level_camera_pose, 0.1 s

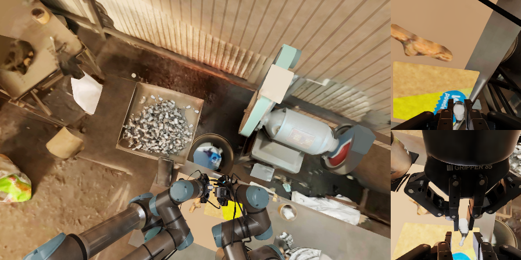R 108 1107 -52, -40 91 6, 8 -3 100, 34. L 77 1122 -48, 41 91 0, 1 0 100, 18. Camera 1234, 1 98 21, 100 -1 0
R527777237460591506508497600034 L519781238541591500501500600018

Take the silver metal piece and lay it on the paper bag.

L519781238541591500501500600000
